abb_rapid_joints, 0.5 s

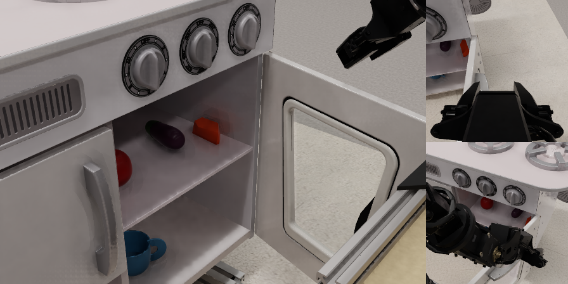R joints -35 -4 70 -39 -21 17, 216 -105 303, 68 -15 -71, -21 -98 1, 43. Camera -29 448 510, 56 -66 -49, -76 -65 0
MoveAbsJ [-34.9,-3.9,69.9,-38.9,-21.0,17.1], vmax, fine, tool0;
g_MoveTo 43.2;

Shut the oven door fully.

MoveAbsJ [-36.5,3.5,70.2,-31.6,-27.7,8.3], vmax, fine, tool0;
g_MoveTo 44.0;
